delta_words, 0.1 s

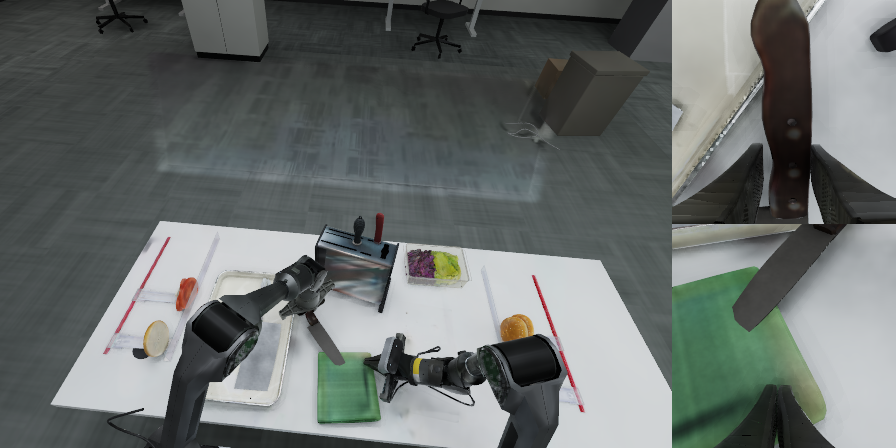R 114 862 291, -77 56 31, 36 -1 93, 0. L -53 843 427, -6 99 9, 81 0 59, 26. Camera 897, 3 75 66, 100 -3 0

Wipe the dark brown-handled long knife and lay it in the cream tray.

R right 2 down 6 near 4 tipnear 1 tipright 1 L left 58 up 7 away 31 tipaway 3 ccw 6 tipleft 1 close 26
